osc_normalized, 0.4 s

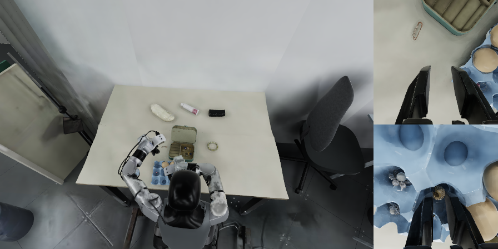R 245 39 24, -3 -4 -100, 95 31 -4, 14. L 355 188 94, 20 -27 -94, -82 -58 0, 26. Camera -145 -5 1119, 56 3 -83, 7 -100 1

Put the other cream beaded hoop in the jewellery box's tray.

[-0.002, 0.000, 0.073, 0.000, 0.000, 0.000, 0.82, 0.000, 0.000, 0.000, 0.000, 0.000, 0.000, 0.37]
